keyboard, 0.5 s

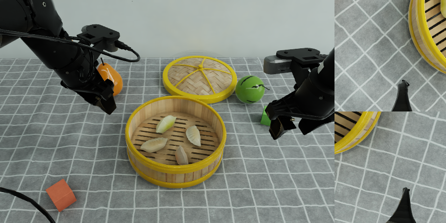R 219 361 345, -10 98 17, 96 6 27, 55. L -131 360 422, 26 94 21, 75 -6 -66, 55. Camera 503, 0 68 73, 100 0 0

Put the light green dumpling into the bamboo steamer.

L> a16 r2 s6
